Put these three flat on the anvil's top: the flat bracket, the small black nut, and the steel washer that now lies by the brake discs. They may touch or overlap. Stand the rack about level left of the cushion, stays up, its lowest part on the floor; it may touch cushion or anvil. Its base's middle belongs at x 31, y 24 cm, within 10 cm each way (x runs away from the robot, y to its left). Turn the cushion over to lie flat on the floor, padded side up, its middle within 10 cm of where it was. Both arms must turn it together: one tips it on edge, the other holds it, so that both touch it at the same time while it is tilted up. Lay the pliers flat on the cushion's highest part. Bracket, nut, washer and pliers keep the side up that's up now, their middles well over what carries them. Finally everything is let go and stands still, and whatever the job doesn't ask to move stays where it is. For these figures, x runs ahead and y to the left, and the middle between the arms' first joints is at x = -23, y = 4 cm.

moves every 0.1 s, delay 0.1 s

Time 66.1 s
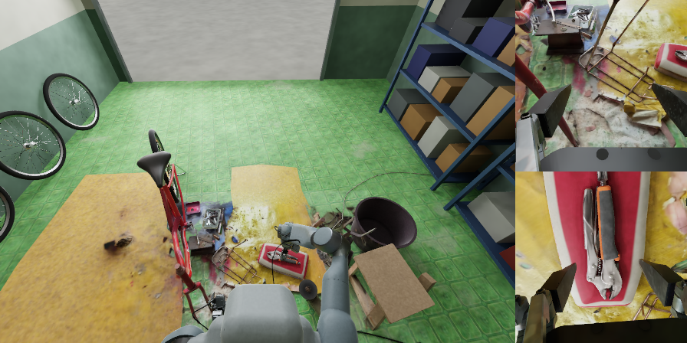C547 R546856394499600499471499404075e580711346 L459822331491558581599502510089e386750237

hold
hold
hold
hold
hold
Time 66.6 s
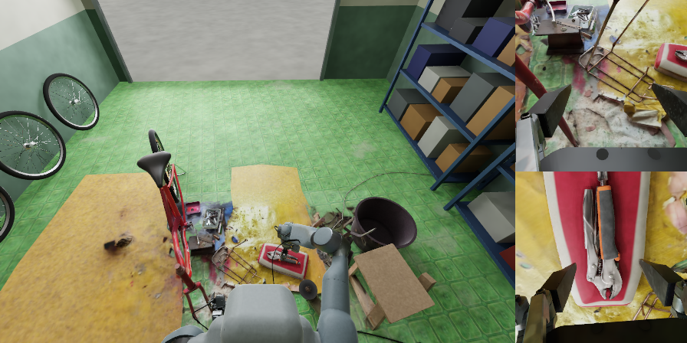C547 R545856394499600499471499404075e580711346 L459822331491558581599502510089e386750237

hold
hold
hold
hold
hold
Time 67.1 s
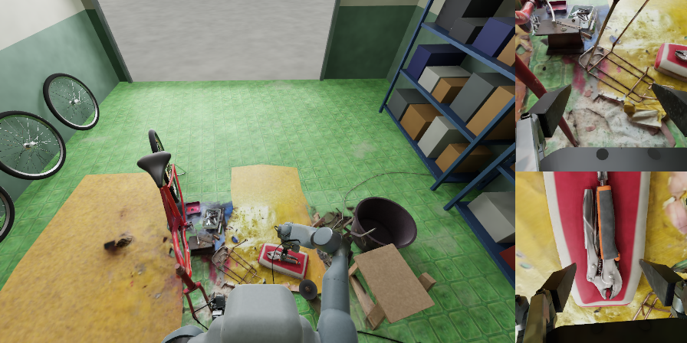C547 R545856394499600499471499404075e580711346 L459822331491558581599502510089e386750237

done
